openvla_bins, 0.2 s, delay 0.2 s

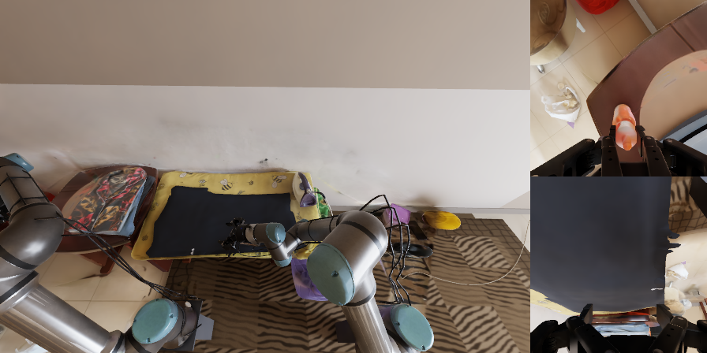R -198 269 943, -80 17 57, -28 74 -61, 87. L -1046 177 864, 0 64 77, 59 -62 52, 30. Camera 1049, 0 -64 -77

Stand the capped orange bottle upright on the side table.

129 128 127 128 128 128 255 128 128 129 128 128 128 0
